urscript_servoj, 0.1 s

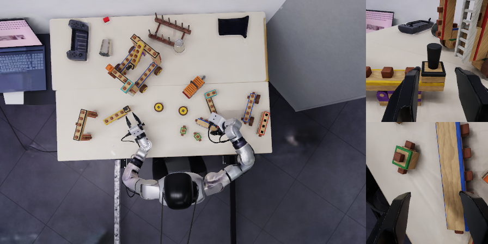R joints -59 -71 43 0 37 64 72, 254 -189 90, -7 48 -87, 76 -54 -36, 51. L joints -19 44 -38 2 -41 -19 58, 359 246 82, 91 41 0, 41 -91 3, 35. Camera 240 -24 1505, 5 -1 -100, -9 -100 0
servoj([-1.0264, -1.2449, 0.7452, -0.0073, 0.6400, 1.1103, 1.2612]) # right
rq_move(98) # right
servoj([-0.3317, 0.7603, -0.6568, 0.0271, -0.7132, -0.3237, 1.0051]) # left
rq_move(148) # left

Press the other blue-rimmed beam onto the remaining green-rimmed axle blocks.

servoj([-1.1493, -1.1910, 0.9314, -0.1874, 0.4503, 1.2853, 1.1376]) # right
servoj([-0.3305, 0.7603, -0.6568, 0.0270, -0.7118, -0.3231, 1.0053]) # left
rq_move(144) # left
